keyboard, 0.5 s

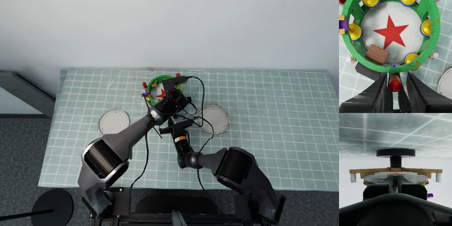R 7 784 324, -28 24 93, -96 0 -29, 8. L 7 709 338, -7 93 37, 97 -2 22, 27. Camera 851, 0 92 39, 100 0 0

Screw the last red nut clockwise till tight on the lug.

R> x8 L> r1 w1
